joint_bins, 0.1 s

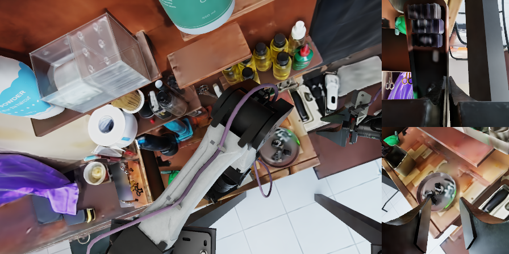R joints -7 197 83 47 -75 -46, 282 -106 176, 22 95 -24, 90 -29 -32, 41. L joints -35 187 63 7 -11 22, 74 233 172, -25 41 -88, -86 -51 1, 3. Camera 147 20 1070, 14 28 -95, 4 -96 -27

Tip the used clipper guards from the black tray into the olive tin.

128 128 128 128 128 128 118 128 128 128 128 128 128 0
